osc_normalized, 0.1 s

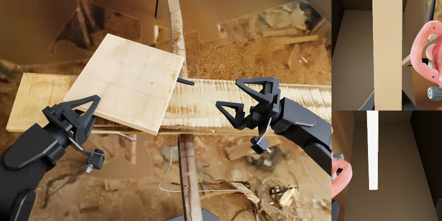R 382 -121 265, 57 82 10, -6 -7 100, 99. L 432 173 250, 60 -80 -3, -5 0 -100, 18. Camera 170 155 694, 42 -24 -87, -28 -95 13

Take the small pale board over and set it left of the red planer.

[-0.021, -0.022, -0.002, 0.007, -0.002, 0.004, -1.00, 0.053, 0.162, -0.025, -0.002, 0.008, 0.045, 1.00]
